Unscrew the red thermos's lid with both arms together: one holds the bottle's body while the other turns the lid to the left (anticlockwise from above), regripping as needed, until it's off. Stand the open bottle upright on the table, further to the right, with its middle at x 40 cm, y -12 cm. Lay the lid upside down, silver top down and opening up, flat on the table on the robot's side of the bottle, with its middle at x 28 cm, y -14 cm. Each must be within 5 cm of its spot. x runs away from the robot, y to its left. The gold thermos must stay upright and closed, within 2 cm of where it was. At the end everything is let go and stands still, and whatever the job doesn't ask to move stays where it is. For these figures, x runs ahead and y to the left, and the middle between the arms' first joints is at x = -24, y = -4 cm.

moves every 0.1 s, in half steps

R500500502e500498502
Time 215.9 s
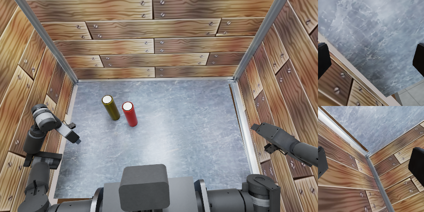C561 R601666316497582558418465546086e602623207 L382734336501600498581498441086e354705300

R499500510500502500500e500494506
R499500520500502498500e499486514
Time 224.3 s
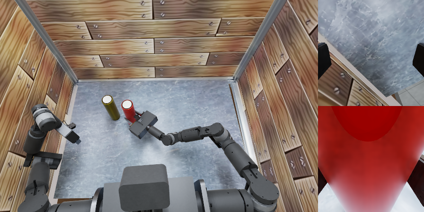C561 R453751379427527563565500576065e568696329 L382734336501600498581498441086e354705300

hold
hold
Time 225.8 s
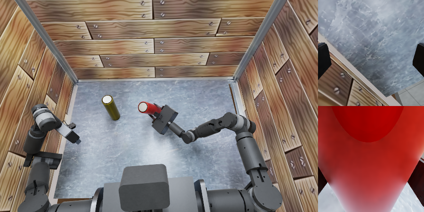C561 R487750389437528573555450567065e578675333 L382734336501600499581498441086e355705301

L552496534507506492500e521494519
L602490565511512485500e544486537
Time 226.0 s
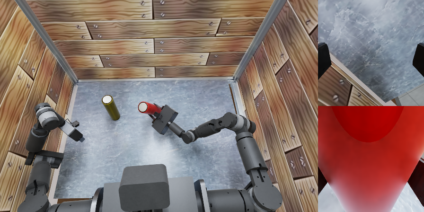C561 R487750389437528573555450567065e578675333 L386734339504600501580497440086e356705302

L646478586517518479500e563476550
L680464595524524478500e578464556
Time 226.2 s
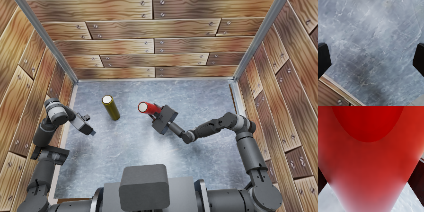C561 R487750389437528573555450567065e578675333 L406731351514599508574495433086e365701309

L704452594527528480500e592454556
L715442587531528482500e599444553
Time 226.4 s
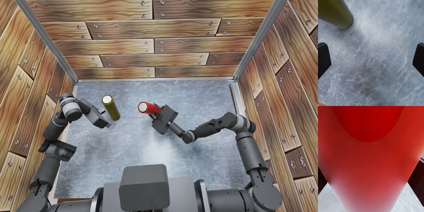C561 R487750389437528573555450567065e578675333 L429726361522596516566497425086e375696314

L710434571533528484500e599438541
L695432554531526488500e594438531
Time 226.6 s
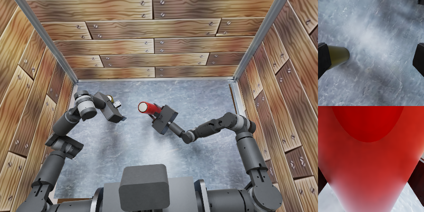C561 R487750389437528573555450567065e578675333 L450719368530592525558503419086e385690318

L666438536529522492500e583442520
L627450521524518496500e563456510
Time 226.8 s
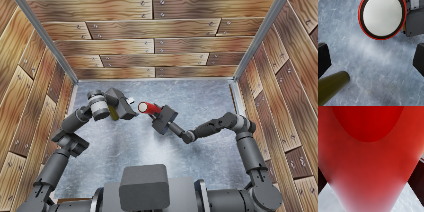C561 R487750389437528573555450567065e578675333 L467713371534588531552510415086e393685320

L576470509514512497500e538474505
L528488502506504498500e514490501
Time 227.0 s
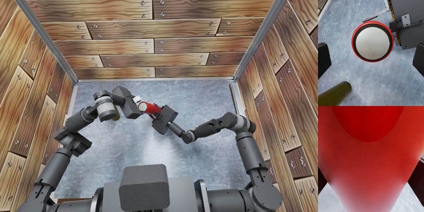C561 R487750389437528573555450567065e578675333 L473710372536587534549513414086e396682321

L504498500
hold
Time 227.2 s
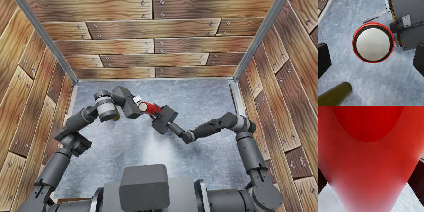C561 R487750389437528573555450567065e578675333 L473710372536587534549514414086e396682321

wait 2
L504508502
L508518505
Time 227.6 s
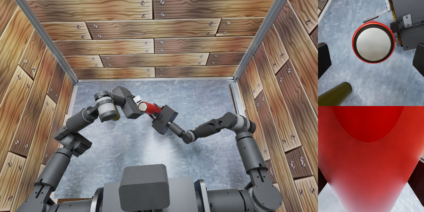C561 R487750389437528573555450567065e578675333 L474711372536587535549514414086e396683321

L508524507
L508524507e522532496
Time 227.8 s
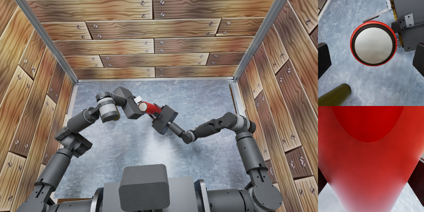C561 R487750389437528573555450567065e578675333 L474714373536586535549514414086e397685320

L510522507e526532496
L510524505
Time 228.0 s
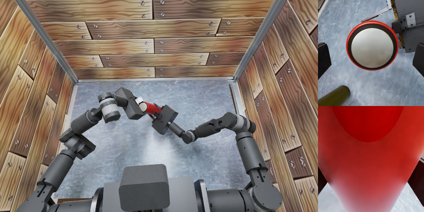C561 R487750389437528573555450567065e578675333 L475716374536587535549514414086e399688320

L508524507
L510524507
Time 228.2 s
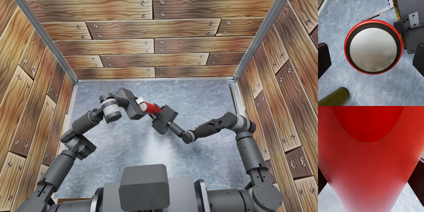C561 R487750389437528573555450567065e578675333 L476719374536587535550514414086e400690320

L509522509
L509522509
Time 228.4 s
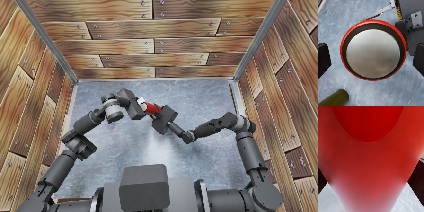C561 R487750389437528573555450567065e578675333 L477721375536587535550514414086e400690320

L506512504
L506512502
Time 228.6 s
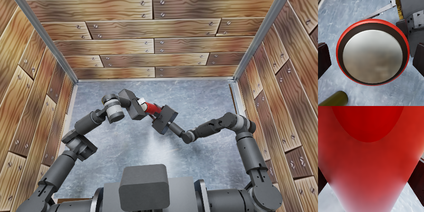C561 R487750389437528573555450567065e578675333 L478722376536587535550514414086e401691319

L506516506e512514497
L506514504e512512497
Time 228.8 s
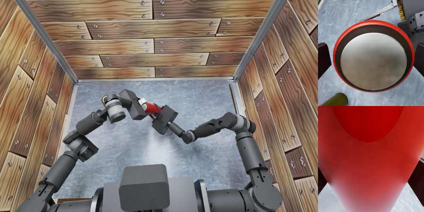C561 R487750389437528573555450567065e578675333 L478724377536586535549514414086e402692319

L504506500500500500466
L500500500500500500466
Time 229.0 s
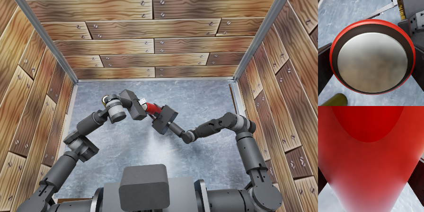C561 R487750389437528573555450567065e578675333 L479724377536587535549514414067e402693319

L500500500500500500486
L500500500500500500486
L500500500500500500486
L500500500483460485490
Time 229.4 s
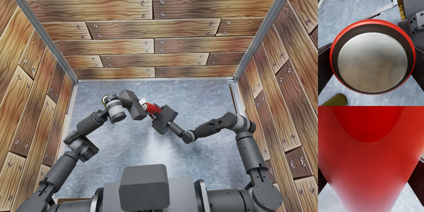C561 R487750389437528573555450567065e578675333 L479724377536587535555510417068e403693319

L500500500466422468490
L500500500462412463490
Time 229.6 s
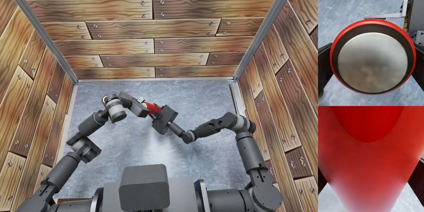C561 R487750389437528573555450567065e578675333 L479724377536587534579491439068e405695318

L500500500462412465490
L500500500462410465490e508504499
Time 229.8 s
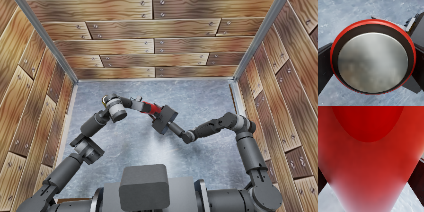C561 R487750389437528573555450567065e578675333 L479724377536587534592473472068e408697317

L500500500464410465490e500500500
L500498500464412465490
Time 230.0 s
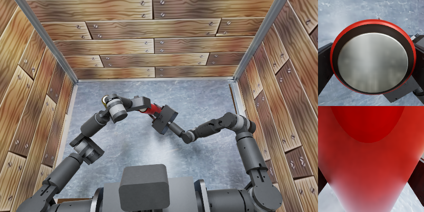C561 R487750389437528573555450567065e578675333 L479724377536587535591459509068e408697317

L500498500462412463490
L500498500462412463490e506506496
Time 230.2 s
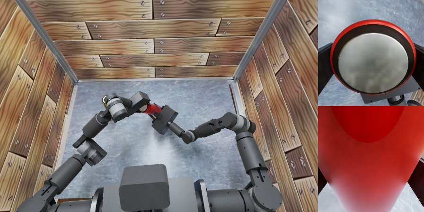C561 R487750389437528573555450567065e578675333 L479724377536587534580452536068e410699316

L498500500464412465490e500500500
L500498500464410465490
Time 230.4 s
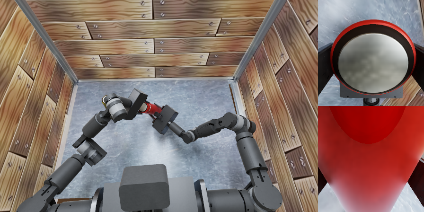C561 R488751389438528573555449567065e578675333 L479723376536587534556450567068e410699316

L500500500462410463490
L500500498462410463490e510508495
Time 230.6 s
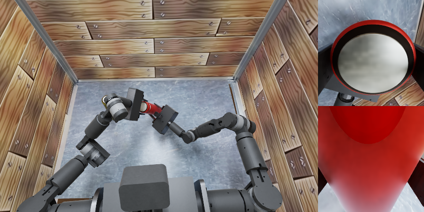C561 R488750389438528573555450567065e578675333 L479723376536586535512459590068e414701315

L500500498462410463490e506504496
L498500500479452481520
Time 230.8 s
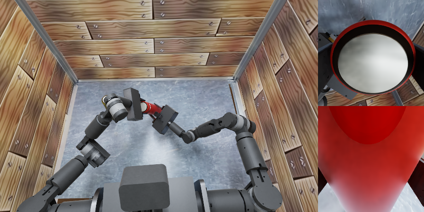C561 R488750389438528573555450567065e578675333 L479723376536586535484469594068e414701315

L500502500496490496520
L500500500500500500507
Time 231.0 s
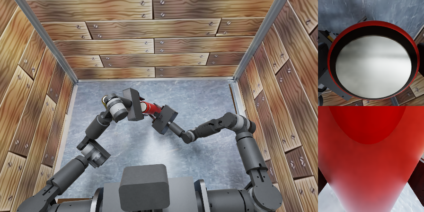C561 R487750389437528573555450567065e578675333 L478724376536587534479471594086e415701314

hold
hold
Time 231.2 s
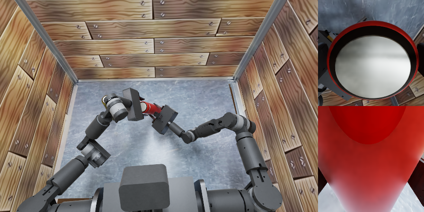C561 R487750389437528573555450567065e578675333 L478723376536587535479471594086e415701314

hold
R502500500496500504490 L504498504499500484500
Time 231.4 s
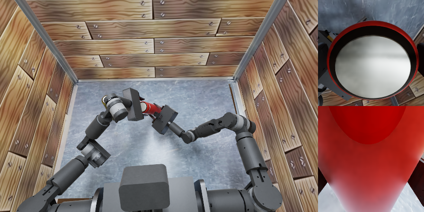C561 R487750389437528572555450567065e578675333 L479723377538586534479472594086e414702314

R500500500491500509490 L505496508496498468500
R500500500489500509490 L503498508496496464500
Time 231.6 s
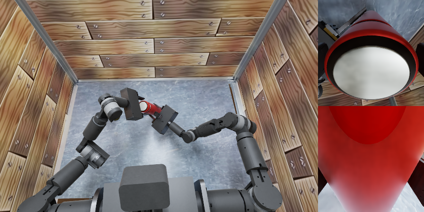C561 R487750389436528572557454569065e579675333 L479723377548581534474476594086e411707313

R500500500489500509490 L506498506499496462500e457548485
R500500500491500511490 L506498506499496462500e455552479
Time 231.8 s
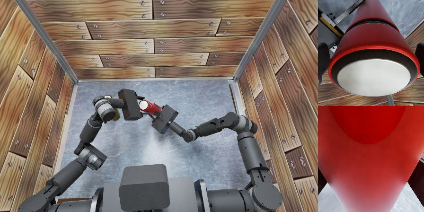C561 R487749389435528571558459570065e580676333 L480722378559573534470480593086e408712311

R500500500491500511490 L502500506498494464500
R502502500489500509490 L504498506503492462500
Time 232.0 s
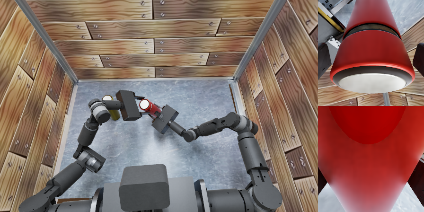C561 R487750388434528570560464571065e582676333 L481722379568564536465485593086e405718307

R502502500489500509490 L504498506505492462500
R500500500489500509490 L504498506504490464500
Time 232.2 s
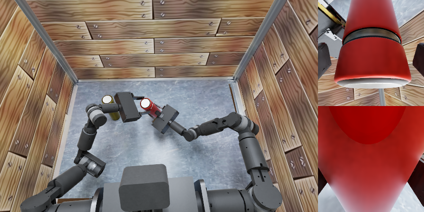C561 R487750388433529569561469573065e583677334 L481721380575553539460488591086e404725302

R500500500489500511490 L506498504504488464500e487558449
R500500500489500511490 L506500504506488464500e488556445
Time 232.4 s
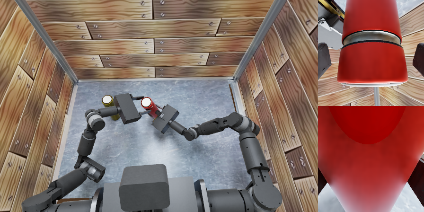C561 R487750388432529567562474574065e584677334 L482721380579542544455492589086e404731297

R502500500491500509490 L504500504508488466500
R500500500491500509490 L504498504510488469500
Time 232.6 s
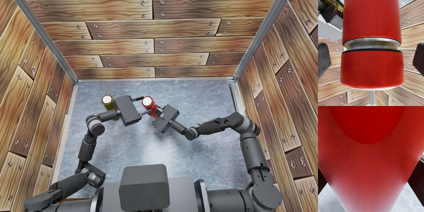C561 R487750388431528567563478575065e585678334 L482721381582530549450494587086e404737290

R500500500489500509490 L504498502510488471500
R500502500493500508490 L502500502507492480500e487526463
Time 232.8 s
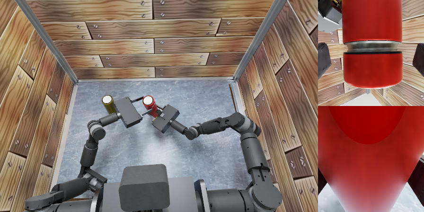C561 R486750388430528566564483575065e586678334 L483720381582520553446496584086e405741284

R502500500496500506490 L502500502507492482500e476522470
R500498500494500506490 L502500502509490481500
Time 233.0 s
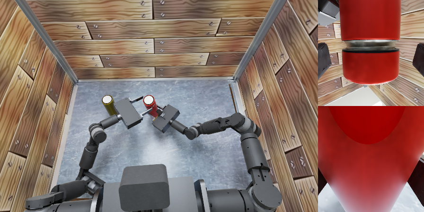C561 R487750388430528565564485575065e587679334 L483720382581513557443497582086e403743281

R500500500491500507490 L504502500509490481500
R500500500493500508490 L504498502511490481500
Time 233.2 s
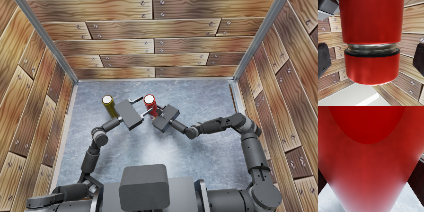C561 R486750388429528565564488576065e588679334 L483719382580507559441498580086e404745277

R502502500493500508490 L504498502511490481500e478516472
R500500500493500508490 L504498500511490481500e465512480
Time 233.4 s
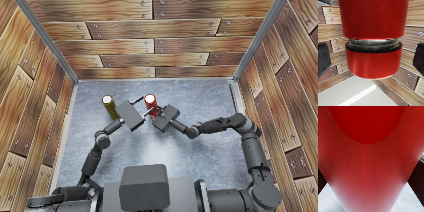C561 R486750388428528564565492576065e589680334 L484718382578497562438499578086e403746274

R500500500 L500502500507494488500
R500500500496500504490 L502502500507494490500
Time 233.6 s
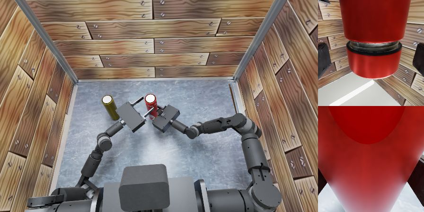C561 R486750388428527564565495576065e589680334 L484718382576490565435499576086e401747272

R500500500494500506490 L504496502511492489500
R502500500494500506490 L504500500511492485500e464500504
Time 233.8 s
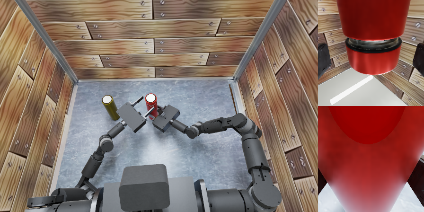C561 R486750388427527563565497576065e589681334 L484718382574486566433499574086e400748271

R502500500496500504490 L502500502509492487500e455496513
L498502502502496494500
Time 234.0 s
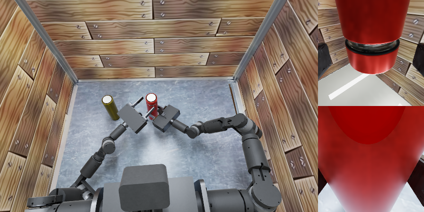C561 R486750388427527563565499576065e590681334 L484718382571480568431500572086e395747273

hold
hold
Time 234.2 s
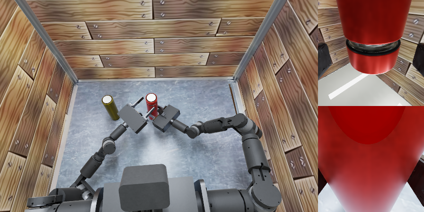C561 R487750388427527563565499576065e590681334 L484718382571479568431500572086e395747273

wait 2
L508498507
L513496513
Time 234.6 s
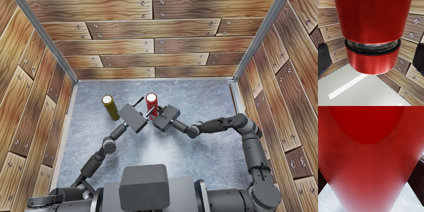C561 R487750388427527563565499576065e590681334 L485718383571479568431500572086e395747274

L515494515
L513494515
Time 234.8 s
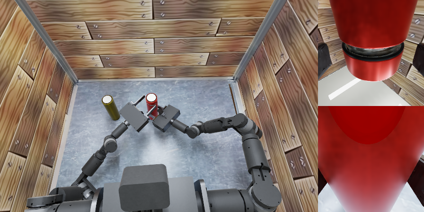C561 R487750388427527563565499576065e590681334 L487718384571480568431500572086e397746275

L515494515
L515494517
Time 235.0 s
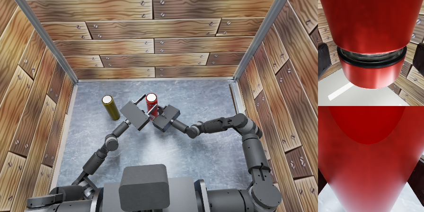C561 R487750388427527563565499576065e590681334 L488717386571480568431500572086e398745277

L515494515
L513494513
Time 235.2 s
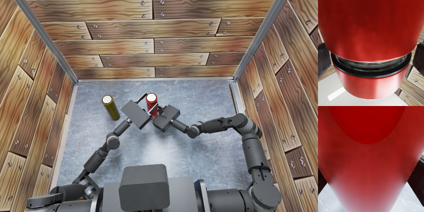C561 R487750388427527563565499576065e590681334 L489717387571480568431500572086e399745279

L509496509
L502498502502500500466
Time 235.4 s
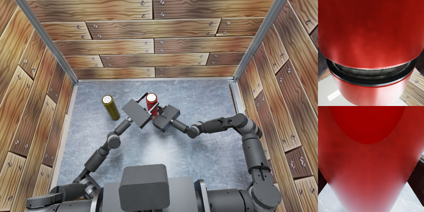C561 R487750388427527563565499576065e590681334 L491716388571479568431500572077e399744280

L500500500502500500466
L500500500500500500486
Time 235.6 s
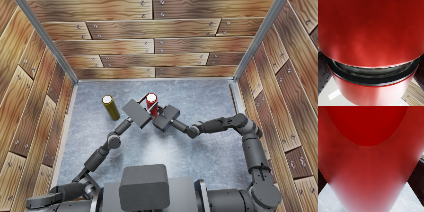C561 R487750388427527563565499576065e590681334 L491716388571479567431500572068e398744281

L500500500500500500486
L500500500500500500486
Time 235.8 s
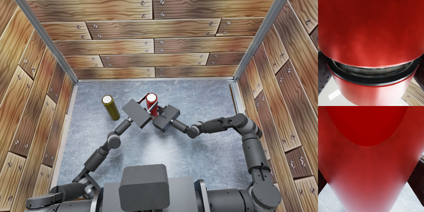C561 R487750388427527563565499576065e590681334 L491716388571479567431500572068e399744281

L500488502
L500476500
